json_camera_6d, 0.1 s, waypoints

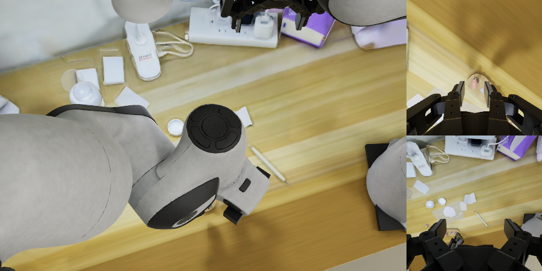R 97 -167 796, -2 36 93, 100 -4 4, 85. L 15 107 962, 0 36 93, -59 76 -28, 30. Camera 999, 0 -35 -94
{"right": {"position": [0.097, -0.167, 0.796], "rotation": [-0.052, -0.932, 0.360, 0.998, -0.042, 0.037], "gripper": 0.085}, "left": {"position": [0.015, 0.107, 0.962], "rotation": [0.807, 0.551, -0.213, -0.591, 0.755, -0.284], "gripper": 0.030}}

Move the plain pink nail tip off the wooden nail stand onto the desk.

{"right": {"position": [0.097, -0.167, 0.796], "rotation": [-0.049, -0.931, 0.361, 0.999, -0.041, 0.032], "gripper": 0.085}, "left": {"position": [0.015, 0.108, 0.969], "rotation": [0.805, 0.554, -0.212, -0.593, 0.754, -0.283], "gripper": 0.030}}
